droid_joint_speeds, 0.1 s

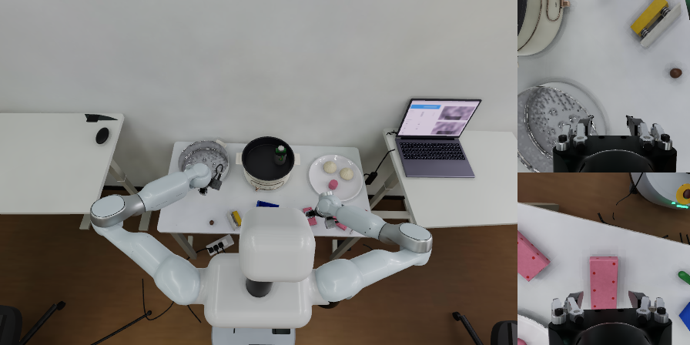R joints 16 24 -80 106 -66 37 -36, 424 -293 74, 25 6 -97, -22 97 1, 69. L joints -35 -36 82 -104 -1 33 57, 517 252 202, 30 6 -95, -91 31 -27, 48. Camera -128 10 1465, 50 -1 -86, 0 -100 1

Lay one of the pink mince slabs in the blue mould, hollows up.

[-0.08, 0.11, -0.05, -0.15, -0.08, -0.12, 0.09, 0.18, 0.00, 0.00, 0.00, 0.00, 0.00, 0.00, 0.00, 0.42]
